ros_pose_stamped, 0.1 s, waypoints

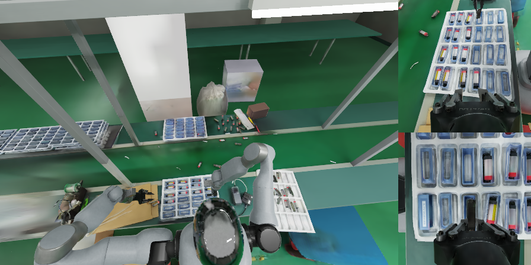R 336 -68 48, 0 10 -100, 100 -1 0, 16. L 320 358 175, 18 -55 -81, -98 -13 -13, 31. Camera -65 42 1298, 64 -4 -77, -9 -100 -3
right_pose: {position: {x: 0.3363, y: -0.0680, z: 0.0483}, orientation: {x: -0.711, y: -0.701, z: -0.035, w: 0.034}}
right_gripper: {position: 0.0165}
left_pose: {position: {x: 0.3203, y: 0.3582, z: 0.1752}, orientation: {x: 0.705, y: -0.640, z: 0.265, w: 0.151}}
left_gripper: {position: 0.0315}

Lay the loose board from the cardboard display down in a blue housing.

right_pose: {position: {x: 0.3347, y: -0.0657, z: 0.0471}, orientation: {x: -0.709, y: -0.703, z: -0.035, w: 0.033}}
right_gripper: {position: 0.0129}
left_pose: {position: {x: 0.3228, y: 0.4076, z: 0.1651}, orientation: {x: 0.636, y: -0.734, z: 0.224, w: 0.076}}
left_gripper: {position: 0.0330}
